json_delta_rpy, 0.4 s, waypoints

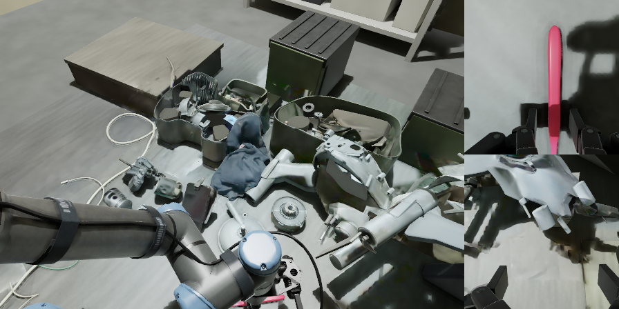R 379 -386 412, 47 2 -88, 4 -100 0, 88. L 334 84 19, 0 0 -100, -70 -71 0, 34. Camera 136 0 822, 52 39 -76, 60 -80 1

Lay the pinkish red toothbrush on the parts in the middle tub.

{"left": {"position": {"x": -1.2, "y": 0.1, "z": -3.4}, "grip": 0.00}}
